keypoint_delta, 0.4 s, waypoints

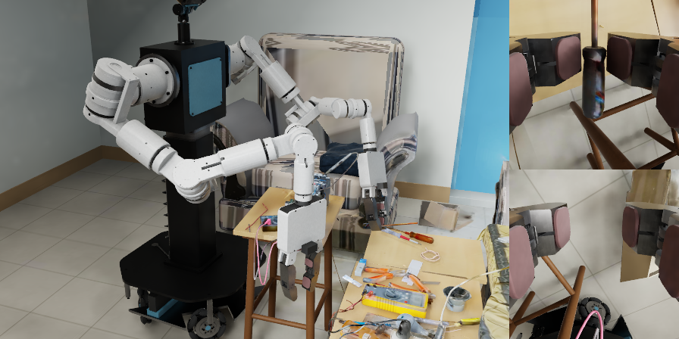R 132 884 1386, -1 100 0, -78 -1 -63, 60. L 450 885 1795, 10 92 -39, -60 -25 -76, 22. Base. Camera 956, 0 34 94, 100 0 0

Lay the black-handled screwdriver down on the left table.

R499500500498500498505500504 L500508484501516532495507527 B500500500
